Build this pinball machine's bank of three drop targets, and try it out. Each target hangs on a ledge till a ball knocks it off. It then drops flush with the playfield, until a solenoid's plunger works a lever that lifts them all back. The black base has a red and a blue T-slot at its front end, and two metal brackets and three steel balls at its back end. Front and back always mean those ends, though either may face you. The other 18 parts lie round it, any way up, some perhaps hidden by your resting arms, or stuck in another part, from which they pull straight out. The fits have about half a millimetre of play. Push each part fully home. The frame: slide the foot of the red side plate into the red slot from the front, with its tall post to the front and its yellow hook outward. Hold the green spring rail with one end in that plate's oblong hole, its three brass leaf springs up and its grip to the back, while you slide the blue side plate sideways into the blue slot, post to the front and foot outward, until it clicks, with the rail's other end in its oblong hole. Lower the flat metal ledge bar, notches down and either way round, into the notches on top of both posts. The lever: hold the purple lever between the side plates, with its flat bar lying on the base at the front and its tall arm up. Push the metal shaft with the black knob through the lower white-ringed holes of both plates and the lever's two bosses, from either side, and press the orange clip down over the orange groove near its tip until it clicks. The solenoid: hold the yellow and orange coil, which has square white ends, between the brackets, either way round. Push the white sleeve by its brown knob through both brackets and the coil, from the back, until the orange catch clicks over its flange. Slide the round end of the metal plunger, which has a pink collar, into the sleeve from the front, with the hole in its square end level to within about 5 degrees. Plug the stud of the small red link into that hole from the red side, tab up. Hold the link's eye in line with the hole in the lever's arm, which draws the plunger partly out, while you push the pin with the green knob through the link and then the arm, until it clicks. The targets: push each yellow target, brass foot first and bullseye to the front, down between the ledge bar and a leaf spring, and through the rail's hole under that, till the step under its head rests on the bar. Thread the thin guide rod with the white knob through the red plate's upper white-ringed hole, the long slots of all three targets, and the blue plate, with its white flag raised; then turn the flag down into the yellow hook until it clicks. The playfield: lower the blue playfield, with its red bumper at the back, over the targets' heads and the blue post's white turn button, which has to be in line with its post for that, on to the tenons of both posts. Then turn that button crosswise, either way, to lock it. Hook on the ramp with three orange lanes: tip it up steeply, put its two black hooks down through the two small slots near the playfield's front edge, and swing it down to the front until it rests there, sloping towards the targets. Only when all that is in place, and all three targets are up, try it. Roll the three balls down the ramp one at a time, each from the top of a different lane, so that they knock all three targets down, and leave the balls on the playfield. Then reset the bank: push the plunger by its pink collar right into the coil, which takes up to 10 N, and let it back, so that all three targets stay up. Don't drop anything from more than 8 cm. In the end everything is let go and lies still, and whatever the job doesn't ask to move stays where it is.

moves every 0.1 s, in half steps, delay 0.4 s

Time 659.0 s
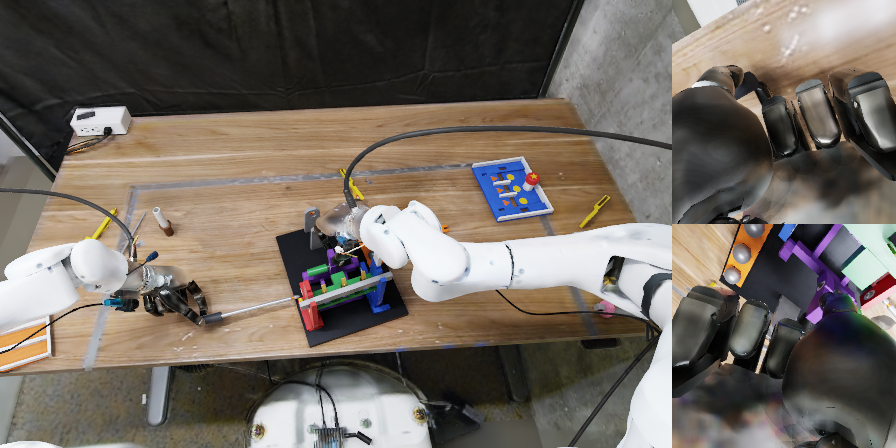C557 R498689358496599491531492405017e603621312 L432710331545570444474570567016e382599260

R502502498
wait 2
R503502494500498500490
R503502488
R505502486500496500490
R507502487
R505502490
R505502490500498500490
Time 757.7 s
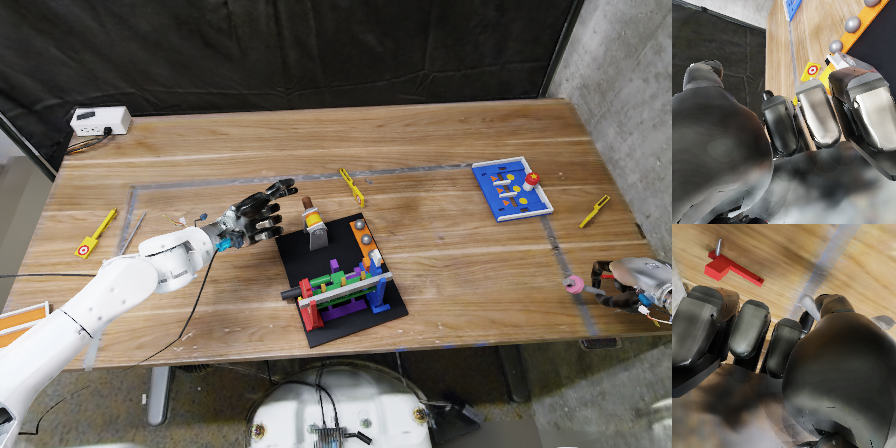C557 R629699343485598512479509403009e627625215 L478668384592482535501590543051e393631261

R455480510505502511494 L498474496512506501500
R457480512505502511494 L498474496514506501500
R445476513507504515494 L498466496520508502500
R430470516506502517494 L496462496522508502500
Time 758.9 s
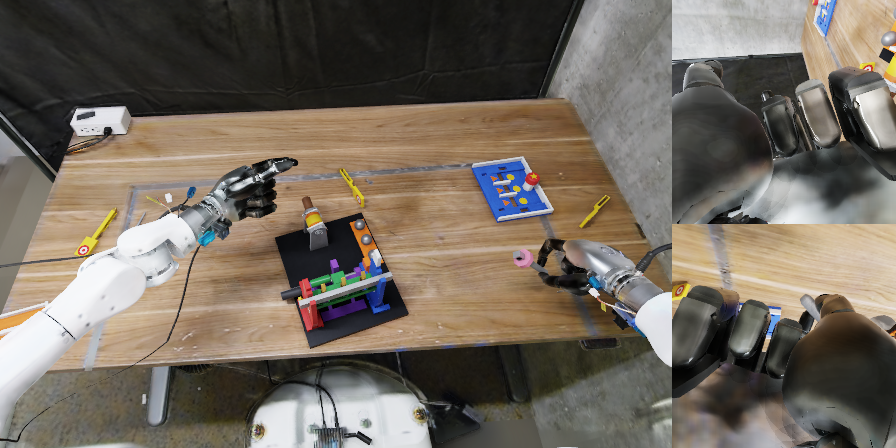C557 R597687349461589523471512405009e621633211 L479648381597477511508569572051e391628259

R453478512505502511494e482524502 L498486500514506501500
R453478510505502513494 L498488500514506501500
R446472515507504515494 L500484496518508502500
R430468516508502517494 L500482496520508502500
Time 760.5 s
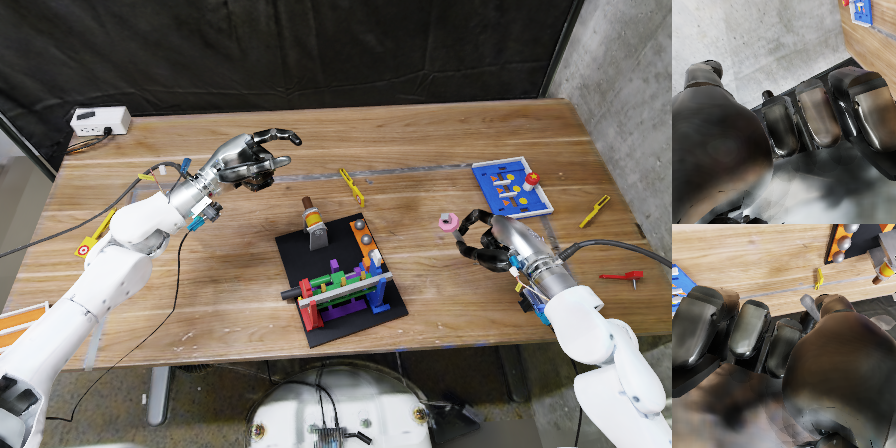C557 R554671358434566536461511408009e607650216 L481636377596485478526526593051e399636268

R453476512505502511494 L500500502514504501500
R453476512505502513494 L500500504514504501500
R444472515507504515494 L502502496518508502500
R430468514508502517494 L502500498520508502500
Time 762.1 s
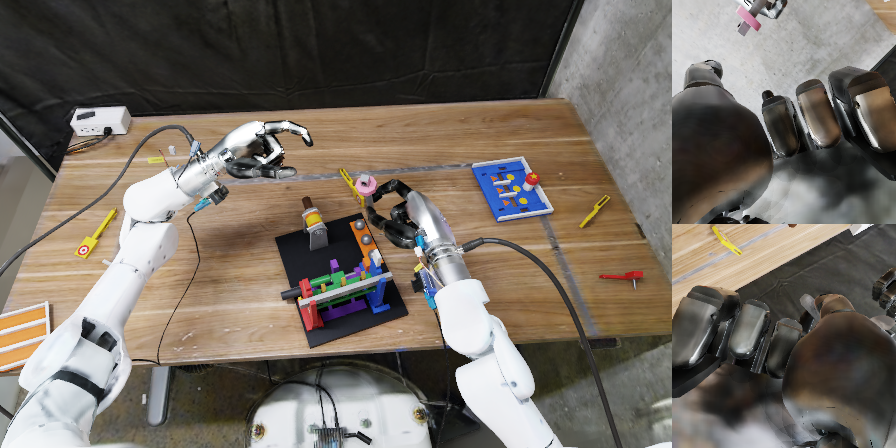C557 R511654366418533547452507412009e584665229 L486635372590503456544487589051e418640287

R471486507503502508494
R481490506504502504494
R486490505502502504494
R487490505
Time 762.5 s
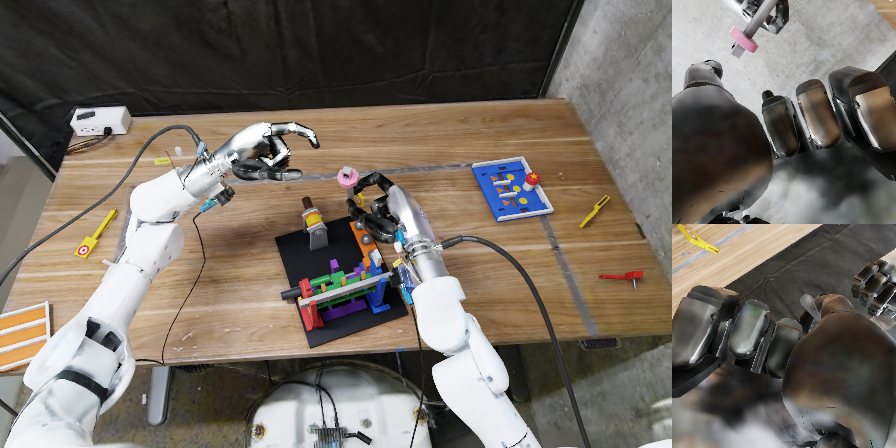C557 R505651367417528548452506413009e579667231 L487635372590503456544486589051e419640288

R487490505502502504494
R489490505
R487490505502500504494
R487490505504502504494
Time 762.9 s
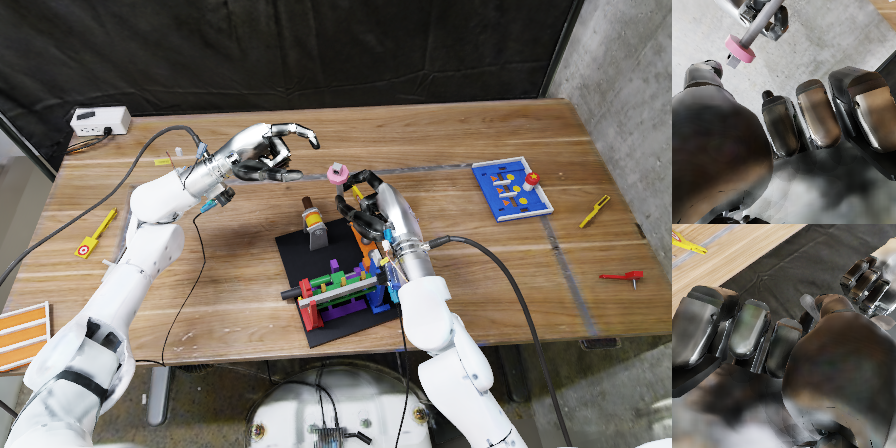C557 R501650368416525549451505413009e575667232 L487635372590503456544486589051e419640287

R494492503
R496496502
R502496502
R502494502
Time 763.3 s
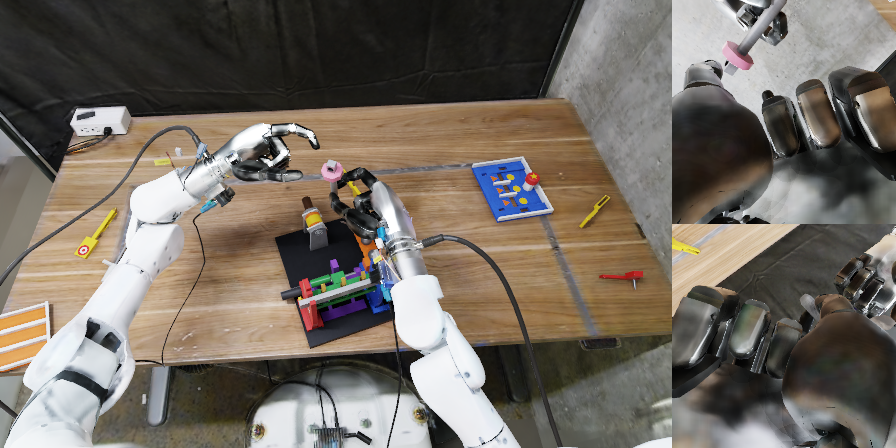C557 R498649368416523550450505414009e573668233 L487635372590503456544486589051e419640287

R502494502
R502496502
R502496502
hold
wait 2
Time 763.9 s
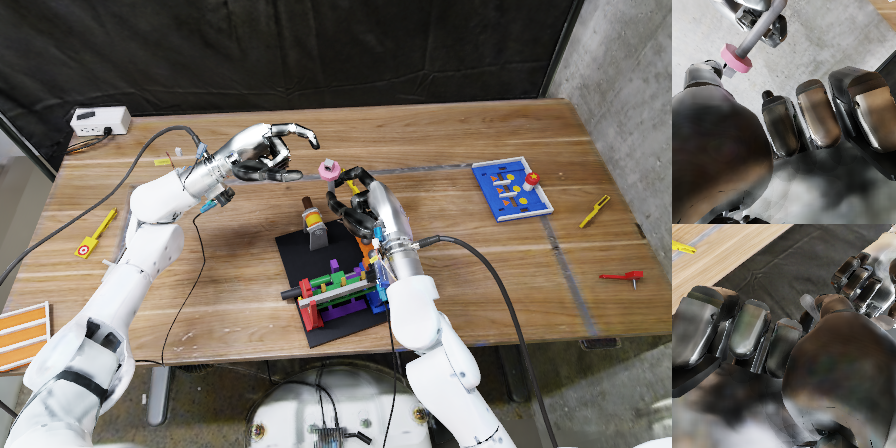C557 R498649368416522550450505414009e573668233 L487635372590503456544486589051e419640287

hold
L515502491498496498500
L530504483498494498500
L528508477498496500500
L524504482
L519502488
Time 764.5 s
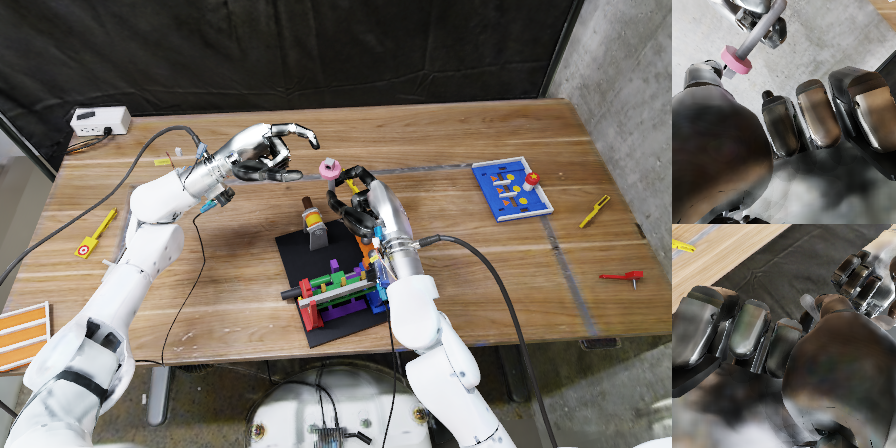C557 R498648369416522550450505414009e572668233 L488635372591503458542486590051e418641286

L519500490
L513500493
L511500495
L511502495
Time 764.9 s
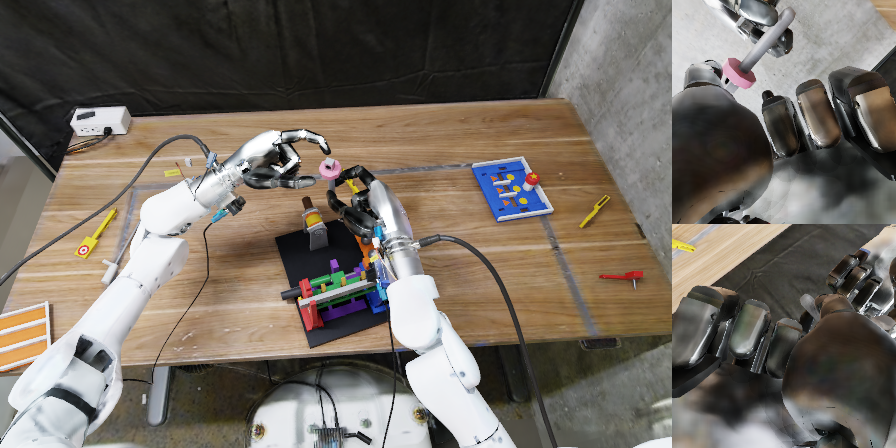C557 R498648369416522550450505414009e572668233 L493636368592503460540487591051e415643282

L513502493
L510500497498500498489
L506498499498500498489
L504496500498500500486
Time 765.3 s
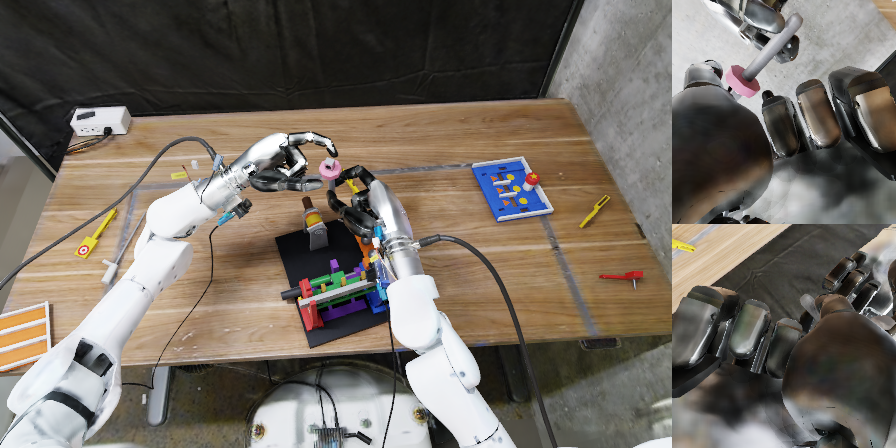C557 R498648369416522550450505414009e572668233 L496636367592503460540487591051e415643280

L502494500500500500490
L500496500500500500466
L500498500500500500470
L500498500500500500471
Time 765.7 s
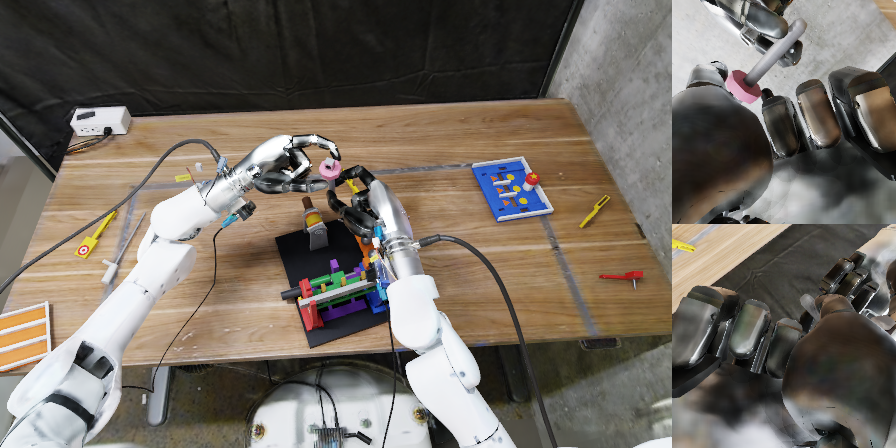C557 R498648369416522550450505414009e572668233 L497635367592502460540487591034e415644280

L500498502500500500471
L500498502500500500471
L500498500
L500500500
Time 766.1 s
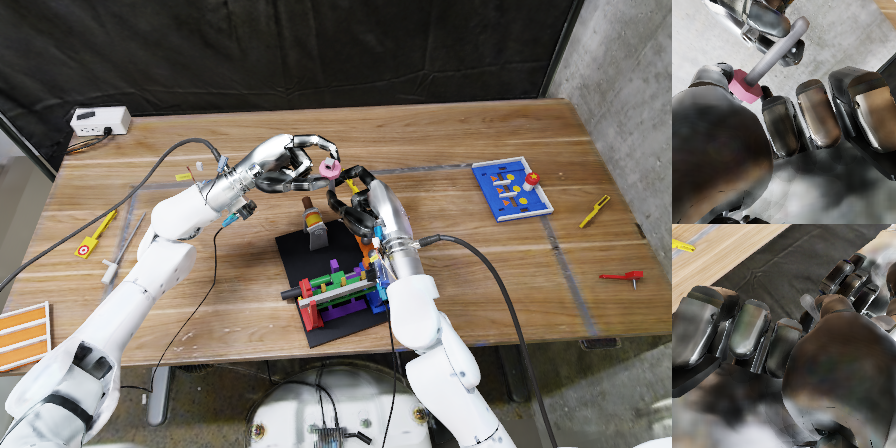C557 R498648369416522550450505414009e572668233 L497635367592502460540487591032e414643280

hold
hold
R500502500500500500514
R498502502500500500509
R498502502500500500515
R498500500500500500511
R498498498500498500506
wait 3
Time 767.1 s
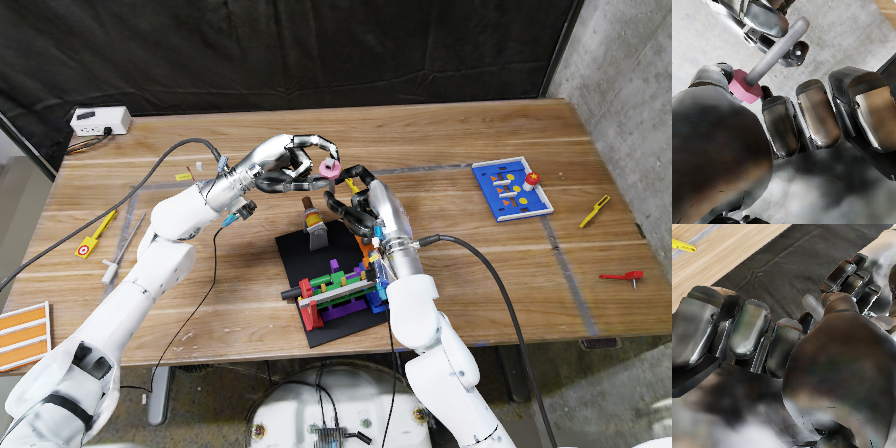C557 R498648369416522550450505414023e572668233 L497635367592502460540487591032e414643280

hold
R509504495500500500512
R515508489500500500512
R523504486500502500505
R528496484
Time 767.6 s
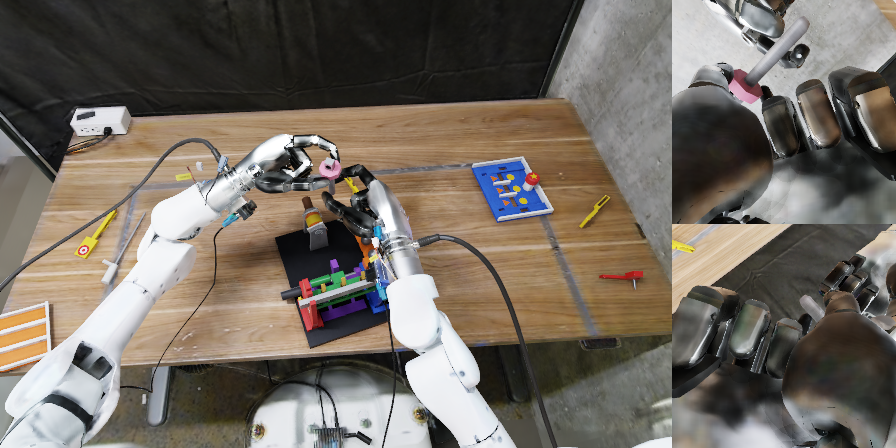C557 R498648369416522550450505414024e573668233 L497635367592502460540487591032e414643280

R519494488
R515496489
R515498489
R517496492
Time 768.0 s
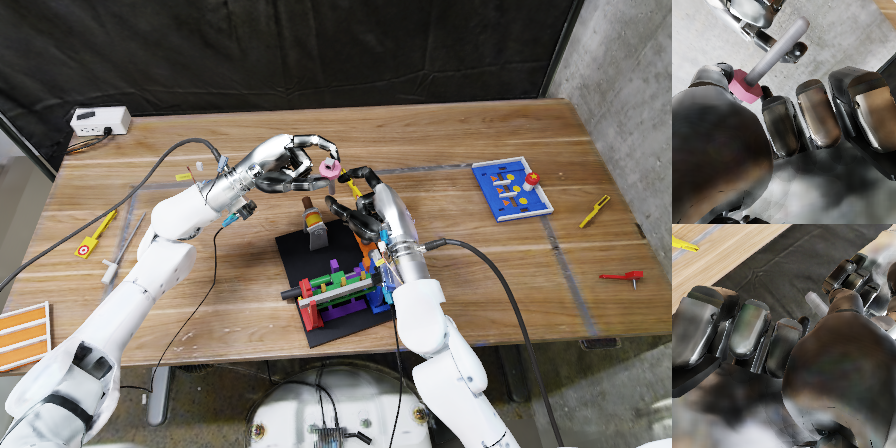C557 R502648366416521550449506414035e575667230 L497635367592502460540487591032e414643280

R515498491
R513498493
R513498493
R513496491
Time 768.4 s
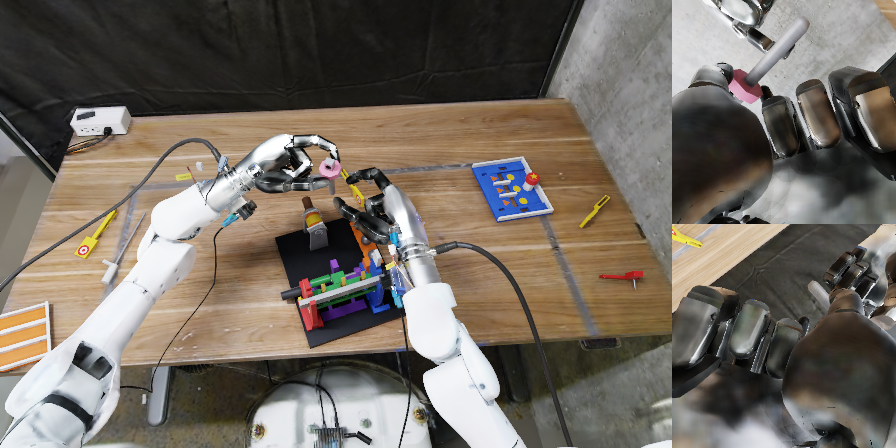C557 R505647365416521551449506414035e577666228 L497635367592502460540487591032e414643280

R509498493
R504502496
hold
hold
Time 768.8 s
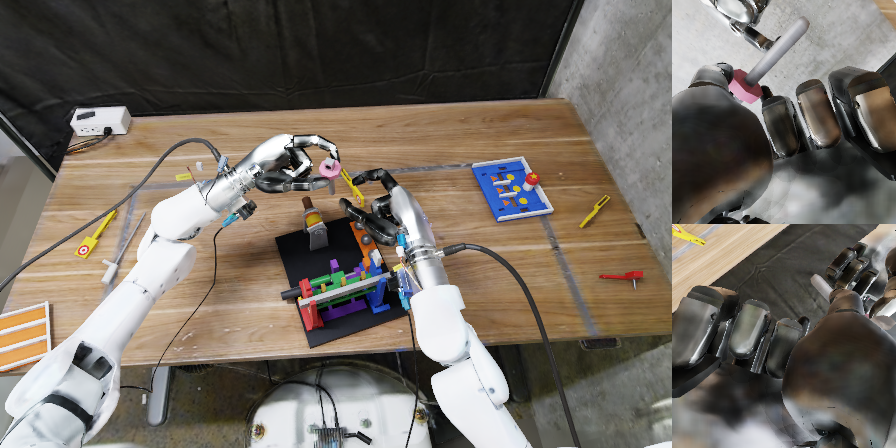C557 R507646363416521551449506414035e578666226 L497635367592502460540487591032e414643280

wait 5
R522508498499500492495
R547514496497498486495
R566520498496500482500 L500512500507502509490
R572522499496500480500 L500524500514504519490
R566520498498500482500 L500522502514504519490
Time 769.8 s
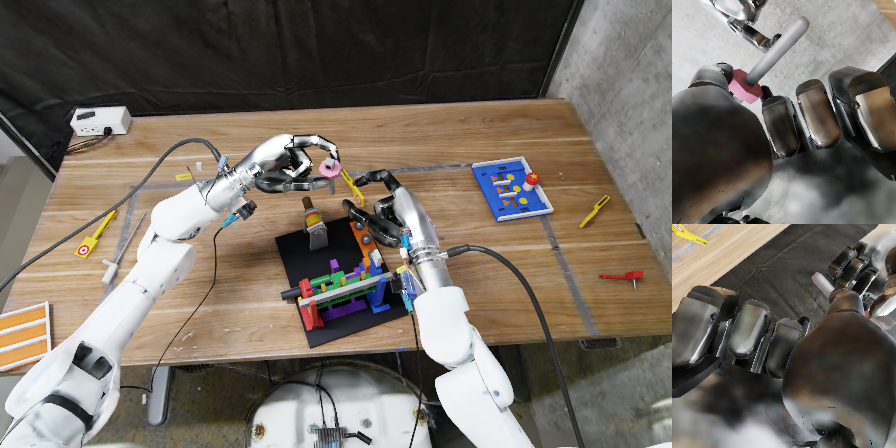C557 R508646363416523550450506414034e581665225 L497635367592502460540487591032e414643280

R569520496498502482500 L500520502514506517490
R571522494496500480500 L502526500514506519490
R573522495496500480500 L502526502514504519490
R573522497498500480500 L500524502514504519490
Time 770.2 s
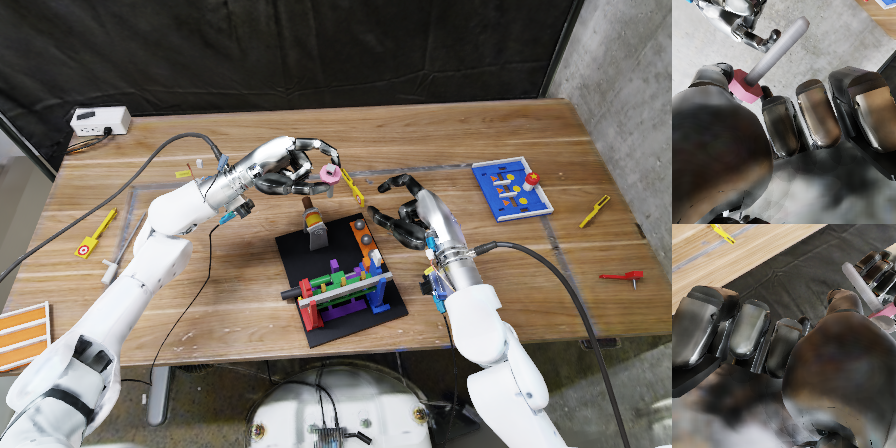C557 R521650362420535548452510413032e589662223 L497639366590514458543485589032e415642283

R573522497498500480500 L500524500514506519490
R575524497496500478500 L500524500514506519490
R575526495496500478500 L502524502514506519490
R575524495496500480500 L502524502514506519490
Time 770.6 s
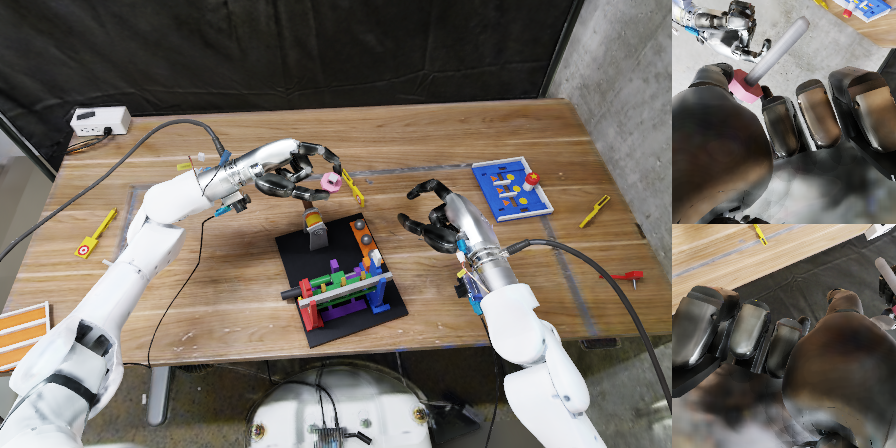C557 R535654361425546547454514412032e597657220 L498645366585531457549482585032e416638287

R575526495496500480500 L502524500514504519490
R575524497496502480500 L500522500514504519490
R575526497496502480500 L498522500514506519490
R573524495496500480500e535466489 L500520502514506517490
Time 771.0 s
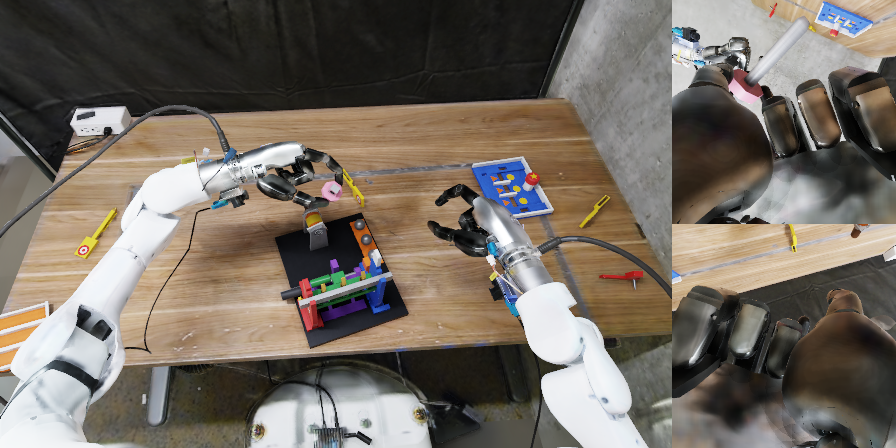C557 R550659360433559545458519411032e606651217 L498651366576549458556481580032e416635291

R575524495496500480500e535464489 L502522502516504518490
R575524495496500478500 L502524500516504520490
R573526495496500480500 L500520498514506519490
R573526495496500480500 L500516502514506517490
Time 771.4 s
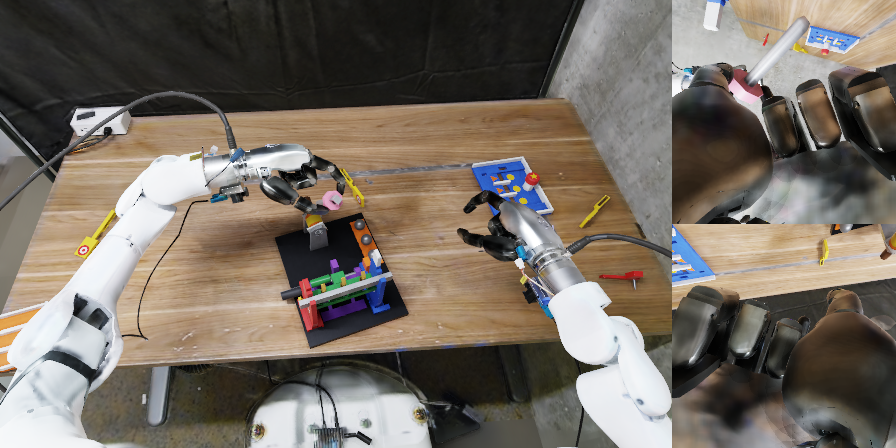C557 R563663359441568543460522411032e611646214 L498656366568562461562481576032e416633293

R577526495496500478500 L500518502516506518490
R575524497496500478500 L500518500516504518490
R575524497496500480500 L502518500514504519490
R575524495496500480500 L500520500514506519490
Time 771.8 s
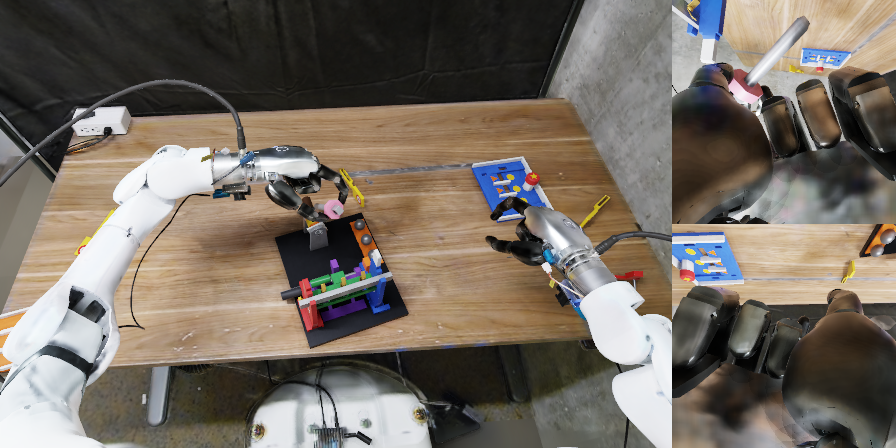C557 R576668358451577541464525410032e616640213 L498662366556575466567483572032e415631294

R575524495496500480500 L502520498514506517490
R573524495496500480500 L502518500516504518490
R575524495496500480500 L502520500516504520490
R573524495496500480500 L502522496514506517490
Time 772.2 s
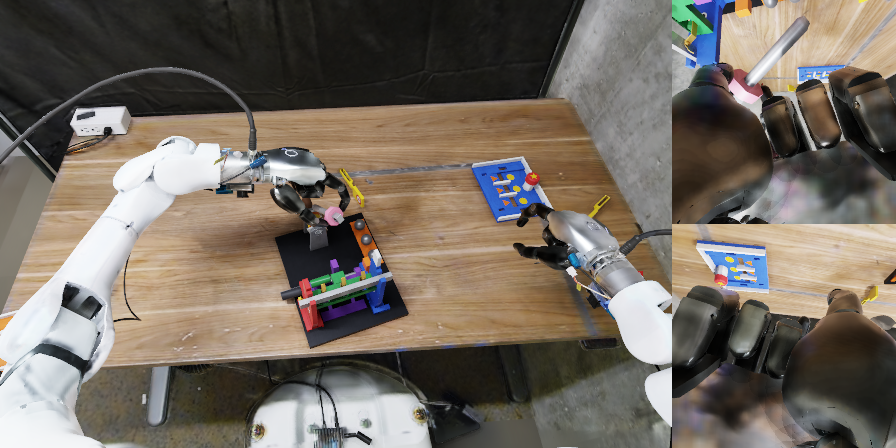C557 R591672357462584539469528409032e620635212 L498667365543586473573486567032e414629294

R573522495496500480500 L502522496514506517490
R573522495496500480500 L502524498514506519490
R573522495496500480500 L504522498514506517490
R573524495496500480500 L504522496514506517490
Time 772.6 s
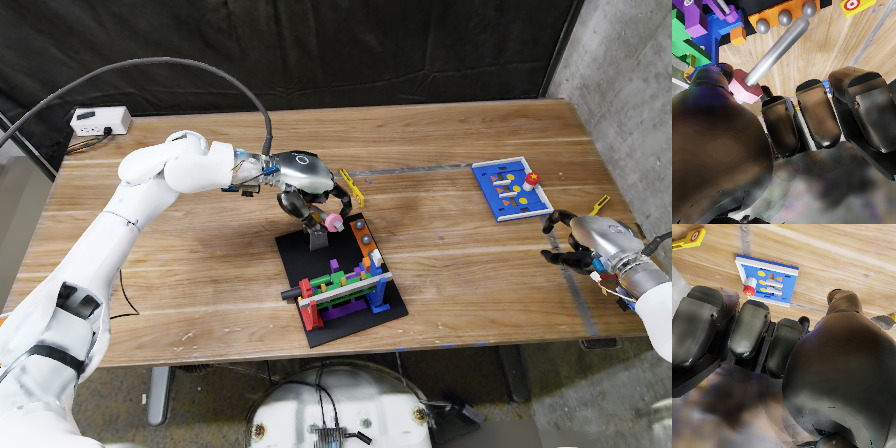C557 R606677356476590536474530408032e623630212 L498673365527595483577489562032e413629293

R573524495496500480500 L505524494514506519490
R573522495496500480500 L503526494514506519490
R573522497496500480500 L503528492514506519490
R573522497496498480500 L503530492514506519490
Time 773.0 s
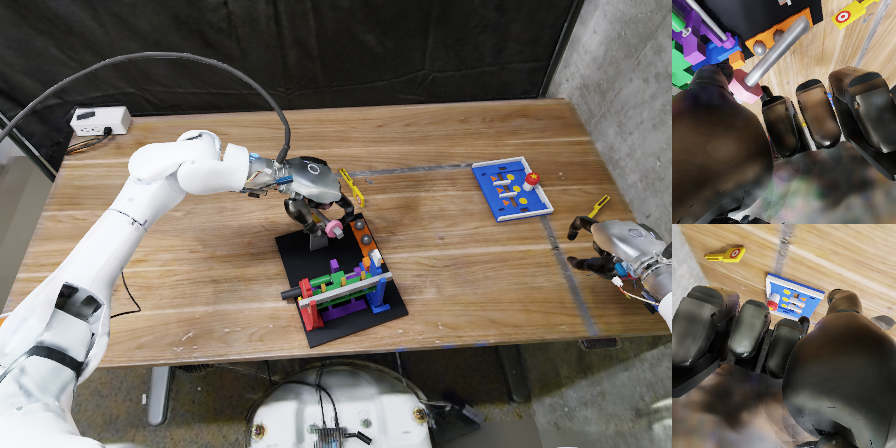C557 R619681355487593534478530407032e626627213 L498677366515598491581493559032e413629293

R571522494496498480500 L505528490514506519490
R573522495496500480500 L505524488505504511490
R573524495496500480500 L507520487
R571524494496500480500 L503520490498502500490
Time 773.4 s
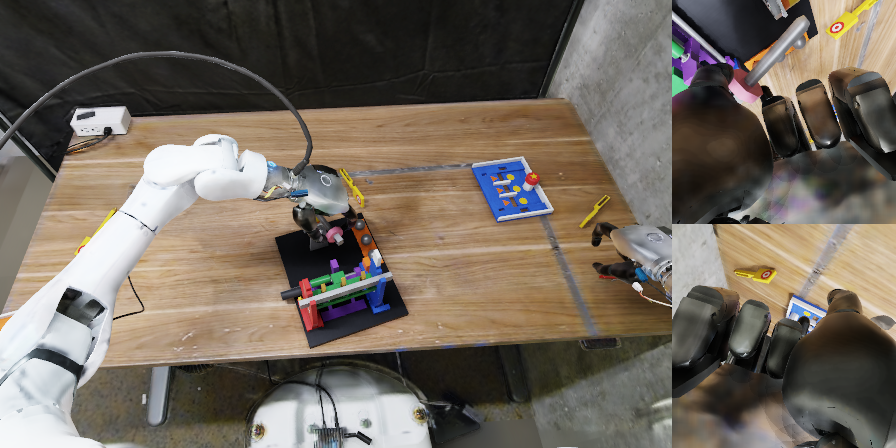C557 R633686354500595531484531406032e628624215 L498683366500600502583499555032e413630292

R569524494496500480500 L503520488496504498490
R569524494496500482500 L503522488
R561524494495498484500 L503520490
R537518495497498490500 L503514490
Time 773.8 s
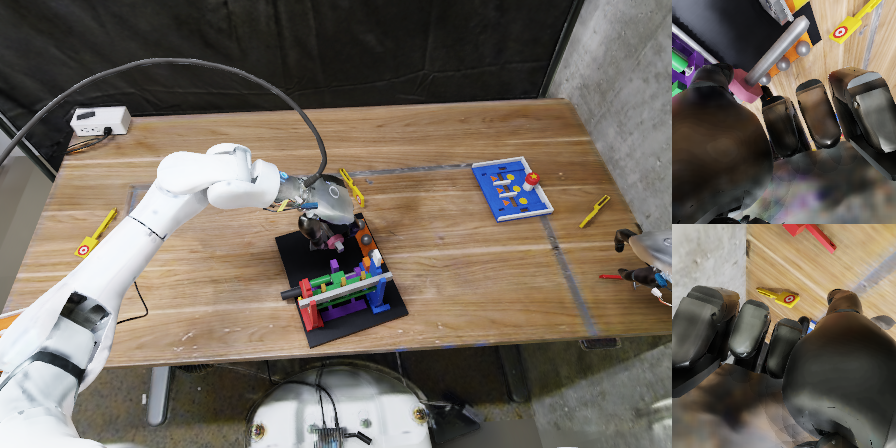C557 R647690353514595529488530405032e630622217 L499686364496600505585501553032e414631292

R522524500499500494500 L505512490498502500490
R518532504 L503514492496504500490
R518532506 L503516492
R516524505498500496500 L502512496
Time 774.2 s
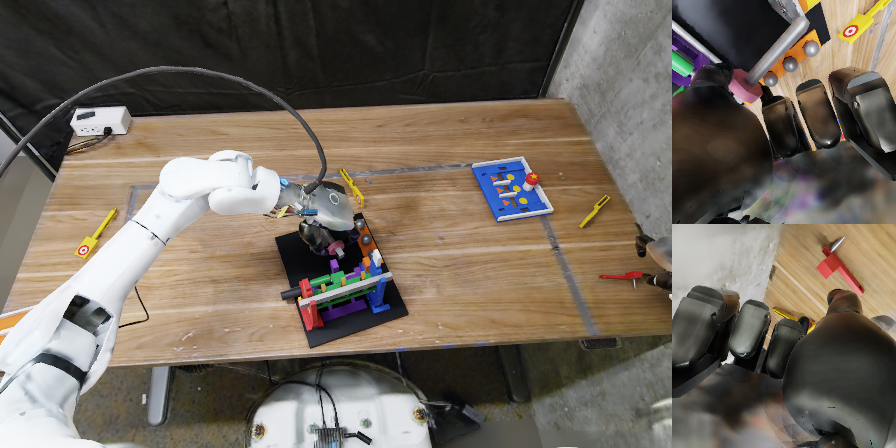C557 R659693353524593527492529405032e632621220 L499690362496600503585501552032e414632291

R510516505 L503508494
R504508502 L503512492496500498490
L503516492494502495490
L501518492494502497490
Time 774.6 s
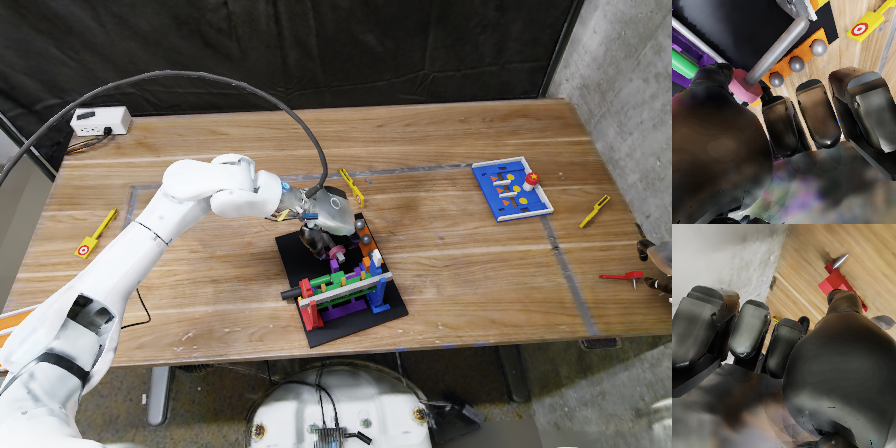C557 R662699354527593526493529405032e632621223 L499692361496600502586502551032e415633291

L500512496
L502510496494498495490
L502514496489498493490
L500514496488498495490
